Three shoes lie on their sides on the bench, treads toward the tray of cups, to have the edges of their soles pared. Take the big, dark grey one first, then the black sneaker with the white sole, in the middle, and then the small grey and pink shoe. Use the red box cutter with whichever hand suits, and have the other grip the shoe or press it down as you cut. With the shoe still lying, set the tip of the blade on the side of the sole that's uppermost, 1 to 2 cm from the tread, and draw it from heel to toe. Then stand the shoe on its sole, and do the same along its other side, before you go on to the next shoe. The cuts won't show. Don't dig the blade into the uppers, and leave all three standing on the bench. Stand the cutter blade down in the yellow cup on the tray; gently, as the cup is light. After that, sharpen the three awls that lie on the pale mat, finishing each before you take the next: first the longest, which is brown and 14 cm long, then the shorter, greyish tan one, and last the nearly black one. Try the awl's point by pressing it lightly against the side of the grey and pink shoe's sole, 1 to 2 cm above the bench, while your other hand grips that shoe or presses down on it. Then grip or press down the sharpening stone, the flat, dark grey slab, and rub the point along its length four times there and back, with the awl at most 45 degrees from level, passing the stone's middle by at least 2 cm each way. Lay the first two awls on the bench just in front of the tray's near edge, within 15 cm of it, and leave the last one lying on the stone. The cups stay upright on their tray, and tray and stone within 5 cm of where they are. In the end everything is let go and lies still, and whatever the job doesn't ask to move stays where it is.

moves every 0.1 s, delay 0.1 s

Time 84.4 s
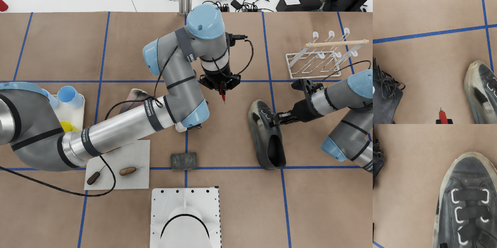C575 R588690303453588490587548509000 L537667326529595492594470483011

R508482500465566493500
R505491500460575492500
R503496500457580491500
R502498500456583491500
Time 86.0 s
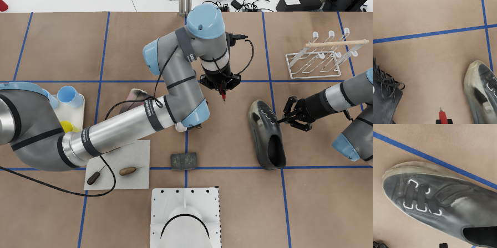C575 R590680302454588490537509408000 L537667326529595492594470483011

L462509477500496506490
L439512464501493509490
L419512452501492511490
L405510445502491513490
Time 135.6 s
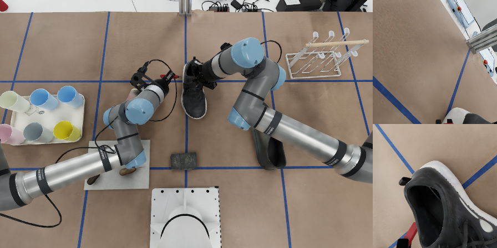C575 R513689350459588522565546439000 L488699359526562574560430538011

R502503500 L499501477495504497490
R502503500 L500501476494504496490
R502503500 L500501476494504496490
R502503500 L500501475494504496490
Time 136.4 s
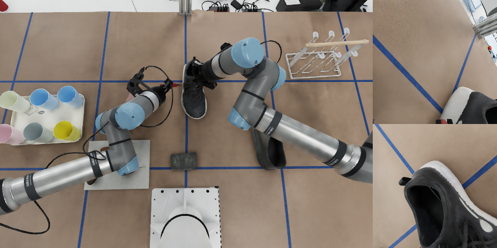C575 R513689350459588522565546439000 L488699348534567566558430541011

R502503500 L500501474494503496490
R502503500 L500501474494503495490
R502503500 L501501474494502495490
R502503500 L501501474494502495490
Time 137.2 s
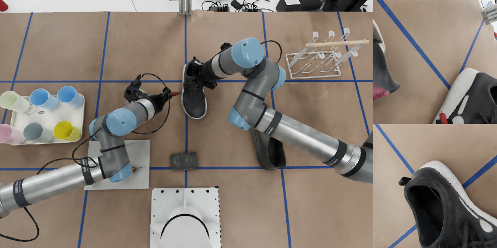C575 R513689350459588522565546439000 L489699337541570559555430545011

R502503500 L501501481496499497490
R502503500 L502501480496498497490
R502503500 L502501483496498497490
R502503500 L503501483497497497490
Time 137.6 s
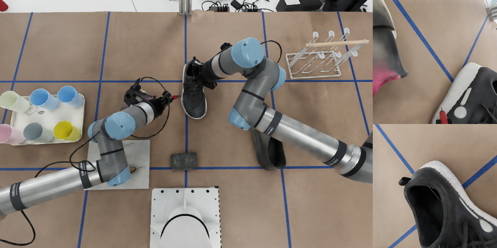C575 R513689350459588522565546439000 L489699332542570557553430548011

R502503500 L503501483497497497490
R502503500 L505500481497496497490
R502503500 L506500479496496496490
R502503500 L505500482497496497490
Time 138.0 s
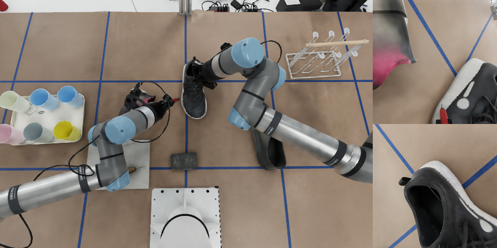C575 R513689350459588522565546439000 L490699329543571556550430551011

R502503500 L506500481496496496490
R502503500 L507500480496496496490
R502503500 L506500483497496497490
R502503500 L508500482497496497490
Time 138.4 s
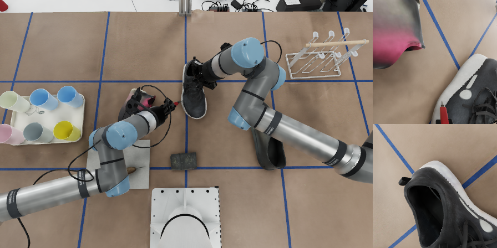C575 R513689350459588522565546439000 L492699324543571556546430554011

R502503500 L508500481497496496490
R502503500 L507500484497497497490
R502503500 L508500483497497496490
R502503500 L510500482497497496490
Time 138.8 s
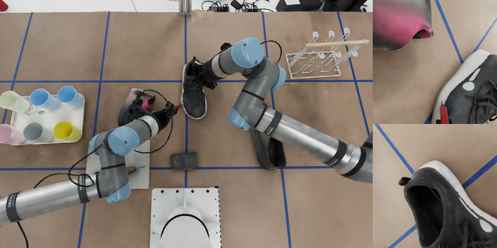C575 R513689350459588522565546439000 L494699320544571555542430557011

R502503500 L508499485498498496490
R502503500 L510499484497498496490
R502503500 L511499483497499495490
R502503500 L509498486498499496490
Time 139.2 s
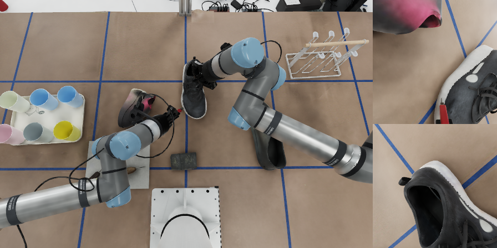C575 R513689350459588522565546439000 L496699316545571554539430560011

R502503500 L510498485498500497490
R502503500 L510498485
R502503500 L504495486
R502503500 L498492488
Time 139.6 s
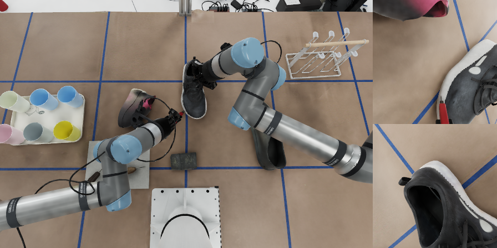C575 R513689350459588522565546439000 L499699312547571553537430561011

R502503500 L489478492
R502503500 L482465495
R502503500 L480465499496493498490
R502503500 L480469503491486497490
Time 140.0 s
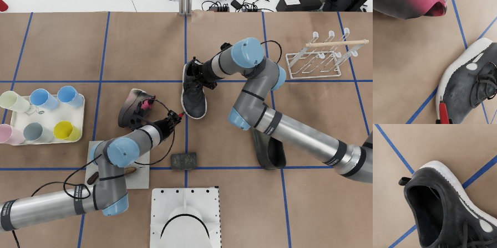C575 R513689350459588522565546439000 L497693310547571553537430561011

R502503500 L481476507487480496490
R502503500 L482481508484477495490
R502503500 L482484509483475494490
R502503500 L483485509482474494490
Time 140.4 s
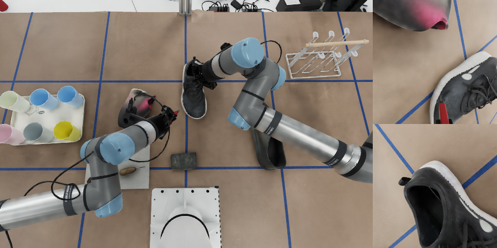C575 R513689350459588522565546439000 L493688311542574552525435572011

R502503500 L483485509482473494490
R502503500 L484485510481473494490
R502503500 L484485510481473494490
R502503500 L484485509481473493490
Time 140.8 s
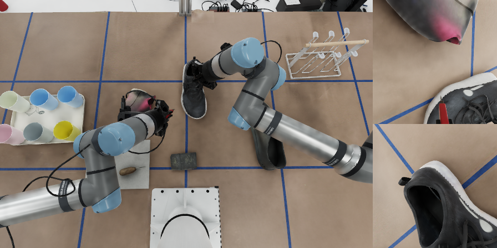C575 R513689350459588522565546439000 L489685313535580549505447584011

R502503500 L484485509481473493490
R502503500 L484485509481473493490
R502503500 L484485509481472494490
R502503500 L484485509481472494490
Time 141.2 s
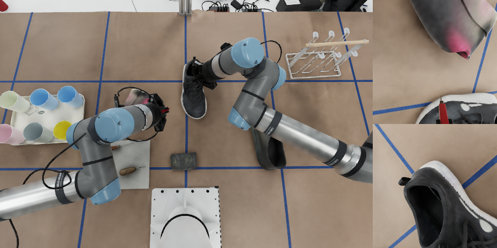C575 R513689350459588522565546439000 L485682315529586542483461591011

R502503500 L484485509481472494490
R502503500 L484485509482473494490
R502503500 L484485509482473494490
R502503500 L484485509482473494490
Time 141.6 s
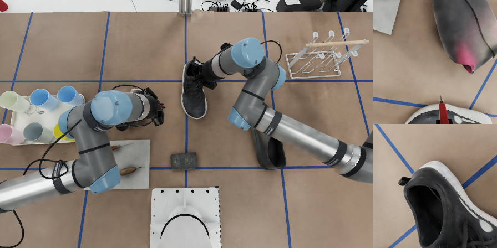C575 R513689350459588522565546439000 L482679317525591534461477589011

R502503500 L488489507486479495490
R502503500 L491492505490486497490
R502503500 L495495503494492498490
R502503500 L497497502497496499490
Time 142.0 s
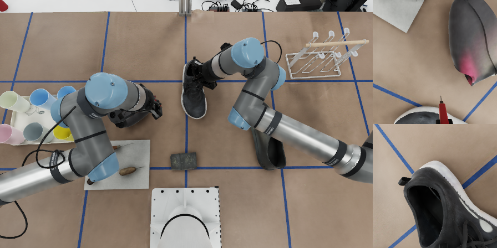C575 R513689350459588522565546439000 L479676319523593527444490582011

R502503500 L498498501
R502503500 L499499501
R502503500
R502503500
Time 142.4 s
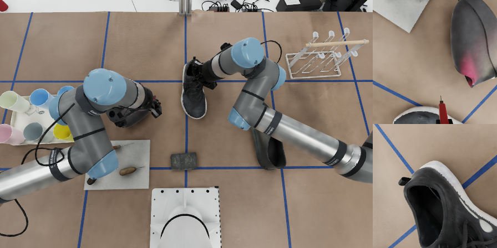C575 R513689350459588522565546439000 L478675319523594526442492581011

R502503500
R502503500
R502503500
R502496500
R502489500
R509472500
R516455501
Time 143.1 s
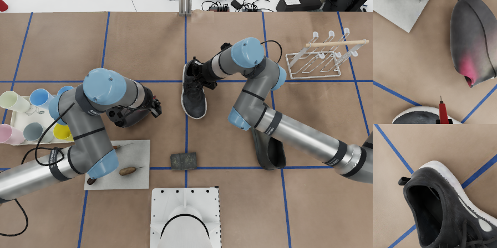C575 R514688349459589522565545439000 L478675319523594526442492581011

R515458502
R513468502
R508481502
R505490502
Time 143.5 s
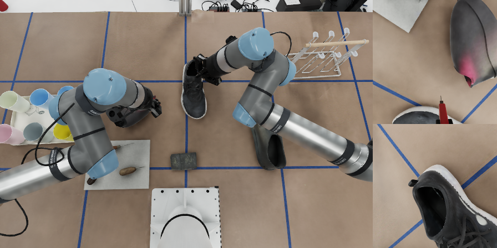C575 R517679349459589522565545439000 L478675319523594526442492581011

R503495502
R502497502
hold
hold
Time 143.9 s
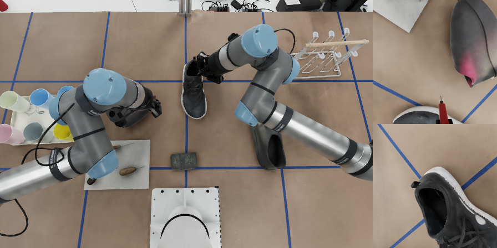C575 R518677349459589522565545439000 L478675319523594526442492581011

hold
R499502500
R499502500
R499502500
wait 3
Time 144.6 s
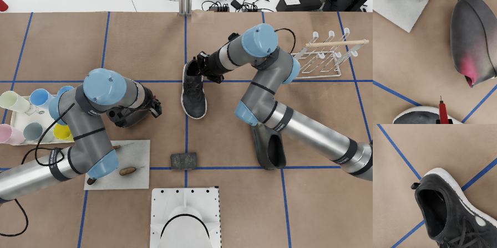C575 R518677350459589522565545438000 L478675319523594526442492581011

hold
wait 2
L494502508498496499490
L480504527494487498490
L459506553488474496490
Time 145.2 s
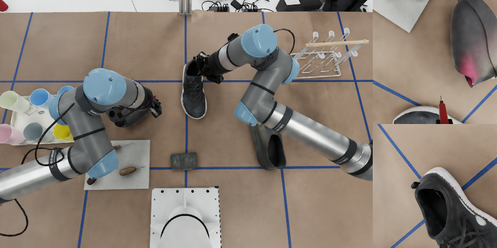C575 R518677350459589522565545439000 L478675319523594526441492581011

L437504577482462493490
L422498592478453491490
L417491592477451490490
L428487577480458491490
